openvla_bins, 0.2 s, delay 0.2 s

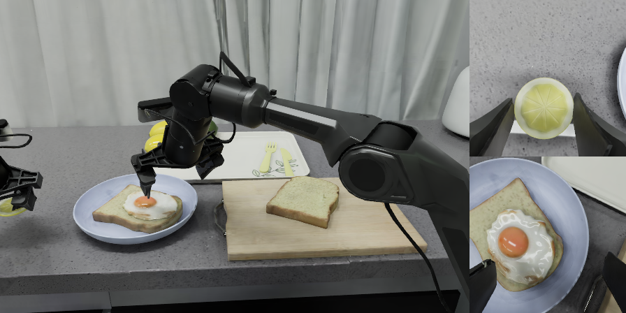R -106 39 713, -26 62 74, 85 -21 48, 98. L -374 78 682, -4 54 84, 100 -3 7, 57. Camera 426, 0 -90 -43

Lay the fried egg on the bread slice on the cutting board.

123 131 129 128 125 127 255 128 128 128 128 128 128 142
